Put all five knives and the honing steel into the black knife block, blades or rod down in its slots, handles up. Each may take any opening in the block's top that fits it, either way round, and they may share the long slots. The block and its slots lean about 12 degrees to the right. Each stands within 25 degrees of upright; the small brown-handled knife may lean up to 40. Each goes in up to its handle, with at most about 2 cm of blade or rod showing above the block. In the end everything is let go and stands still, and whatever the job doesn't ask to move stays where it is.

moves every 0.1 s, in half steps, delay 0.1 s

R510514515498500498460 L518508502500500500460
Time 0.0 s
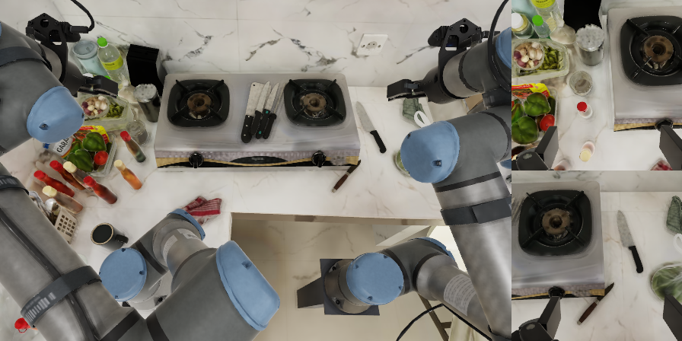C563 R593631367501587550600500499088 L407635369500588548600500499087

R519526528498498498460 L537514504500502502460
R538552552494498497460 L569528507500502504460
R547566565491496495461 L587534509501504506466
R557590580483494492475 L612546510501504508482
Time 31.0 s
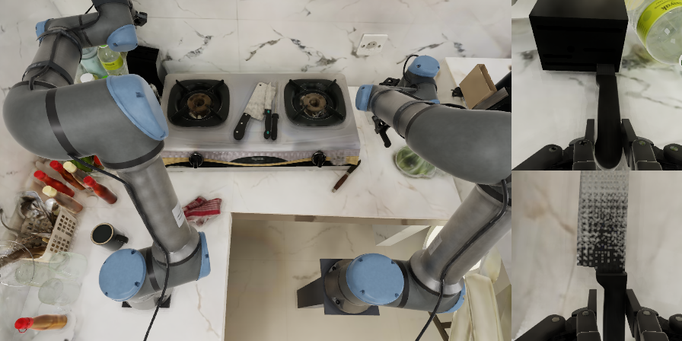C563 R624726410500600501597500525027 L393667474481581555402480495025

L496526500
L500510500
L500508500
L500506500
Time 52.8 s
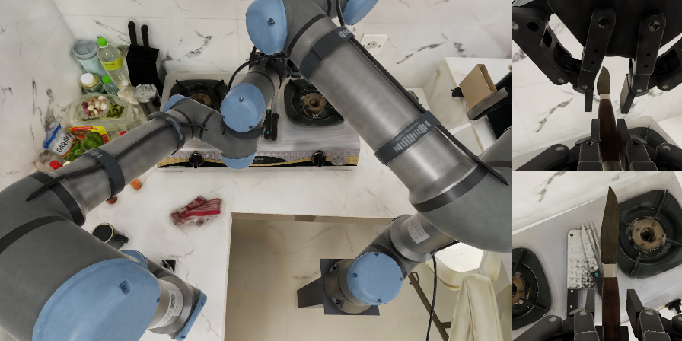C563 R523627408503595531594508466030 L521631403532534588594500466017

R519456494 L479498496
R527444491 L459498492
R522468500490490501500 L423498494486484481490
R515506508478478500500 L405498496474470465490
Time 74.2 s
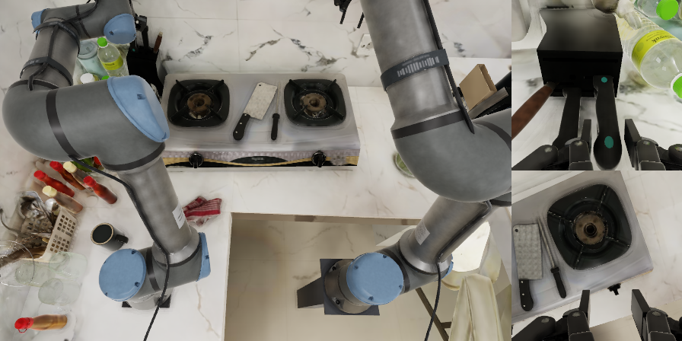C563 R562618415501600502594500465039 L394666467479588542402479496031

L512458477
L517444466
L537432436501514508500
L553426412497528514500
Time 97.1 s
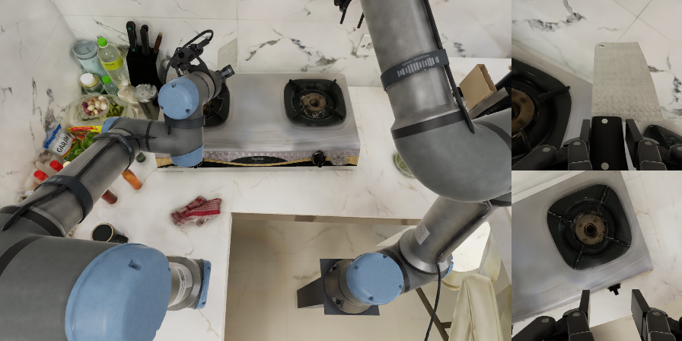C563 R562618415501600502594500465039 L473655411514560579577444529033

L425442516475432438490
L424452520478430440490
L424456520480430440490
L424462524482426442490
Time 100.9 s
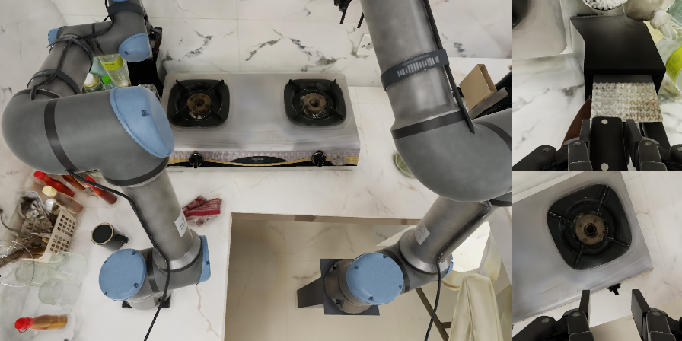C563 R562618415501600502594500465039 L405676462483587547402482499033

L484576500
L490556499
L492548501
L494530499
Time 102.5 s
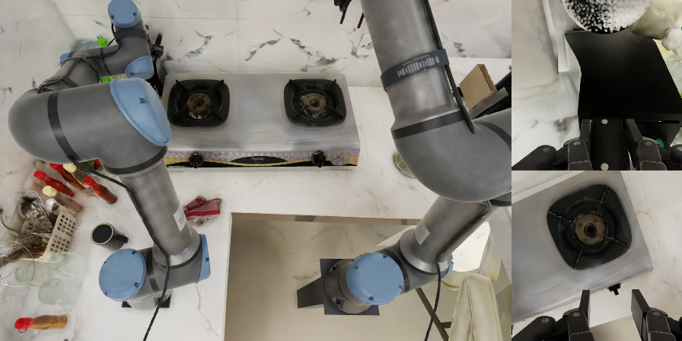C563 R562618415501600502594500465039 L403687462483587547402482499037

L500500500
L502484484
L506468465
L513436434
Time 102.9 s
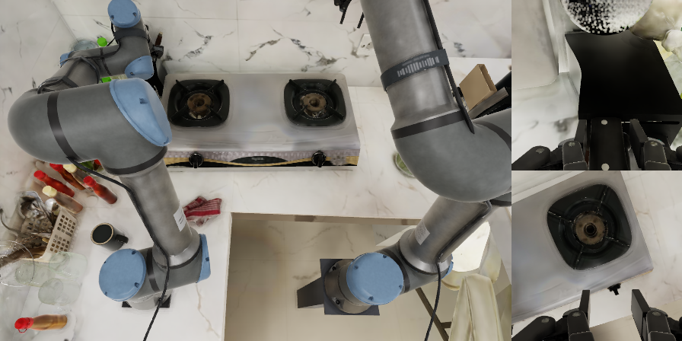C563 R562618415501600502594500465039 L404684458483587547402482499040

L515416418
L518400408
L518400408
L517408418
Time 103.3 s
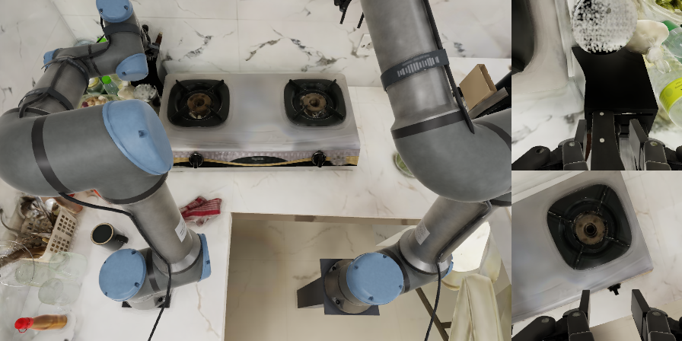C563 R562618415501600502594500465039 L407670444483587547402482499040

L514416426
L511440451
L508460465
L504482485
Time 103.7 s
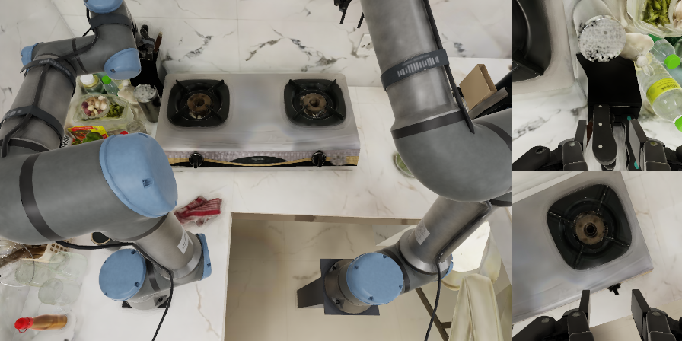C563 R562618415501600502594500465039 L409658433483587547402482499040

L501490492
hold
hold
hold
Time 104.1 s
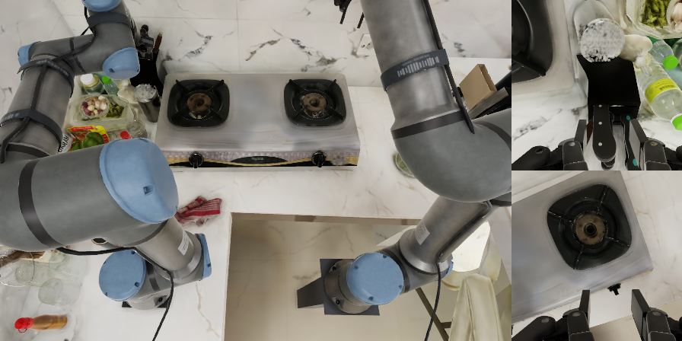C563 R562618415501600502594500465039 L409658433483587547402482499040

hold
hold
hold
hold
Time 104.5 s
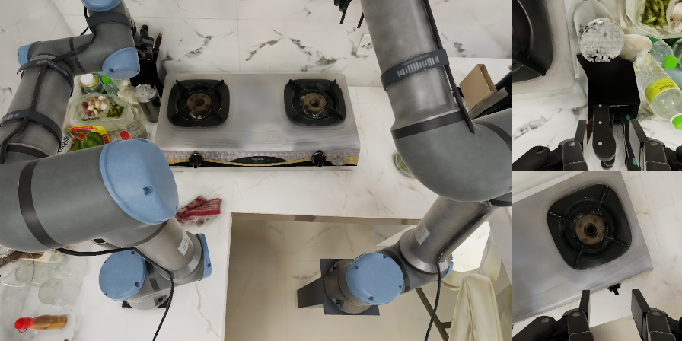C563 R562618415501600502594500465039 L409657433483587547402482499040

hold
hold
hold
hold
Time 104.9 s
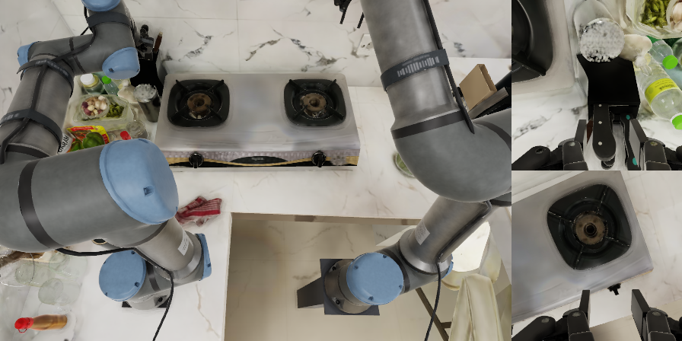C563 R562618415501600502594500465039 L409657433483587547402482499040

hold
hold
hold
hold
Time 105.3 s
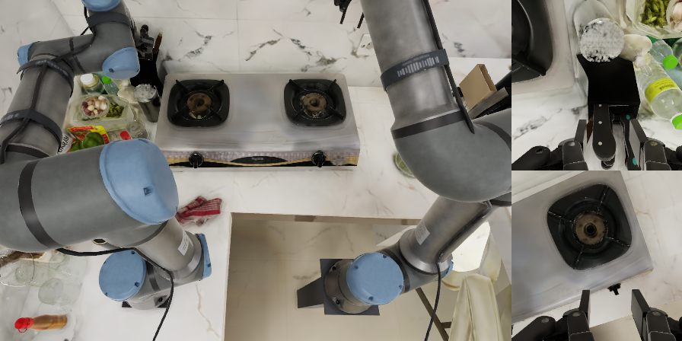C563 R562618415501600502594500465039 L409657433483587547402482499040

done
